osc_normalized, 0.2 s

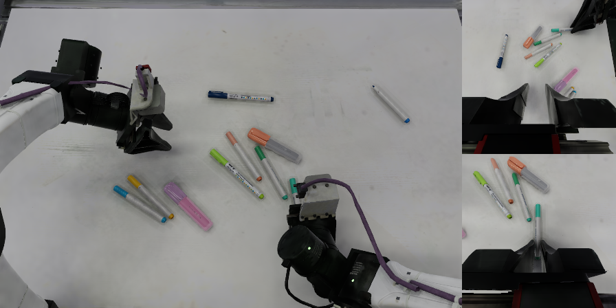R 212 -127 19, 79 11 -60, 13 -99 0, 11. L 353 129 105, 3 -87 -49, -100 -5 2, 41. Camera 4 1 802, 41 1 -91, 1 -100 -1

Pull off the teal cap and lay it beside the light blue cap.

[-0.004, -0.005, 0.124, -0.003, 0.005, 0.001, 1.00, 0.000, 0.000, 0.000, 0.000, 0.000, 0.000, 0.10]
